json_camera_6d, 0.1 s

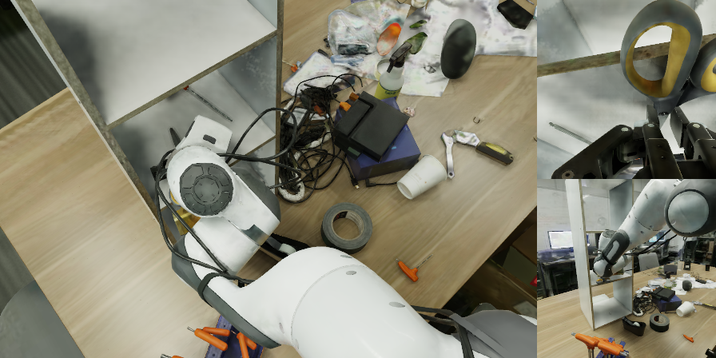R -172 -42 894, -27 -16 95, -92 35 -20, 19. Camera 1115, -1 -45 -89
{"arm": {"position": [-0.172, -0.042, 0.894], "rotation": [0.303, 0.923, 0.237, -0.915, 0.351, -0.198], "gripper": 0.019}}

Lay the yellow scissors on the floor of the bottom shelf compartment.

{"arm": {"position": [-0.172, -0.048, 0.879], "rotation": [0.293, 0.927, 0.236, -0.911, 0.346, -0.227], "gripper": 0.000}}
